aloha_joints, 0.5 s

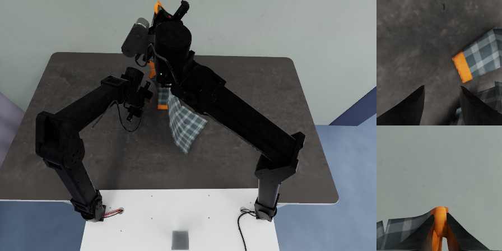R joints 61 106 128 -10 50 -62, 376 41 532, 98 17 8, 4 -61 79, 12. L joints -19 103 82 -43 4 -79, 405 144 101, 33 -20 -92, 78 -48 39, 36. Camera -98 -17 832, 49 -2 -87, -1 -100 1
[-0.326, 1.796, 1.422, -0.744, 0.069, -1.380, 0.41, 1.072, 1.858, 2.234, -0.176, 0.875, -1.083, 0.13]

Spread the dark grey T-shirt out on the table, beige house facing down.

[-0.377, 1.904, 1.526, -0.789, -0.023, -1.604, 0.41, 1.072, 1.858, 2.234, -0.175, 0.875, -1.083, 0.00]
